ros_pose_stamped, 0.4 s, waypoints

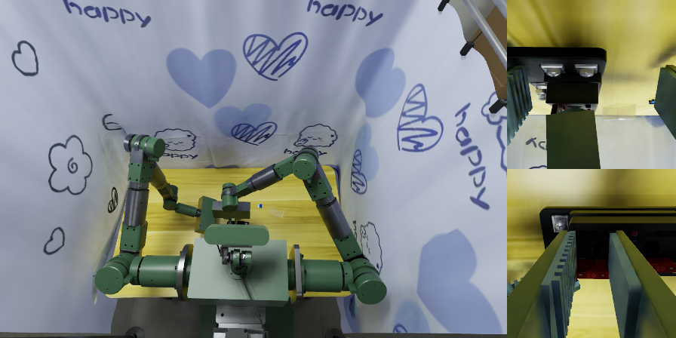R 270 62 40, -11 0 -99, -1 -100 0, 18. L 280 86 22, 0 -80 -60, 100 0 0, 66. Camera -158 -47 1252, 50 2 -86, 3 -100 -1
right_pose: {position: {x: 0.2704, y: 0.0617, z: 0.0399}, orientation: {x: -0.998, y: 0.003, z: 0.055, w: 0.002}}
right_gripper: {position: 0.0178}
left_pose: {position: {x: 0.2800, y: 0.0864, z: 0.0217}, orientation: {x: 0.632, y: 0.633, z: -0.317, w: 0.314}}
left_gripper: {position: 0.0662}

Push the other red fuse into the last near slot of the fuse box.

right_pose: {position: {x: 0.2708, y: 0.0618, z: 0.0370}, orientation: {x: -0.998, y: 0.007, z: 0.056, w: 0.004}}
right_gripper: {position: 0.0038}
left_pose: {position: {x: 0.2800, y: 0.0866, z: 0.0214}, orientation: {x: 0.632, y: 0.633, z: -0.318, w: 0.314}}
left_gripper: {position: 0.0665}
